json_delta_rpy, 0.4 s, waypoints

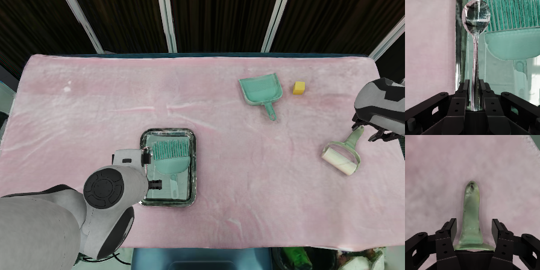R 554 -503 65, 0 0 -100, -63 -78 0, 48. L 367 180 59, 23 2 -97, 7 -100 -1, 13. Camera 204 -6 833, 39 2 -92, 3 -100 -1

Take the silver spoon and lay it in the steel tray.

{"right": {"position": {"x": -3.0, "y": 10.3, "z": -27.5}, "rotation": {"roll": 0.0, "pitch": -0.1, "yaw": -0.8}}, "left": {"position": {"x": -2.6, "y": -1.3, "z": -19.5}, "rotation": {"roll": -0.1, "pitch": 0.0, "yaw": 0.0}, "grip": 0.00}}
